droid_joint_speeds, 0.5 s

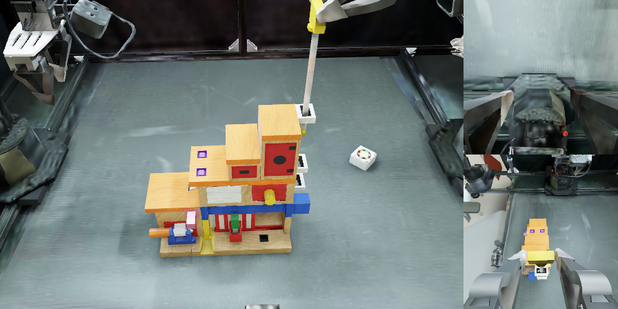R joints 25 -21 5 -19 63 -152, -111 -87 384, -3 72 -70, 100 1 -2, 33. L joints -2 -38 37 0 90 -3, -5 317 209, 0 0 -100, -100 0 0, 59. Camera -562 8 586, 72 3 -70, 1 -100 -3

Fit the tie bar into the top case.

[0.00, -0.02, 0.10, -0.02, -0.08, 0.03, 1.00, 0.00, 0.00, 0.00, 0.00, 0.00, 0.00, 0.02]
